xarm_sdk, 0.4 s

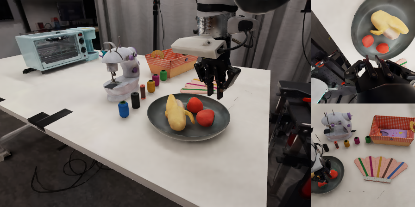R 417 22 90, -11 -9 -99, 86 -51 -5, 30. Camera 390 518 320, 36 -80 -49, -92 -39 -3
arm.set_servo_cartesian([417.1, 22.2, 89.6, -177.1, 7.9, 59.8])
arm.set_gripper_position(289)

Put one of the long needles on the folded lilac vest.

arm.set_servo_cartesian([370.2, -60.5, 67.9, -180.3, 4.2, 64.7])
arm.set_gripper_position(287)
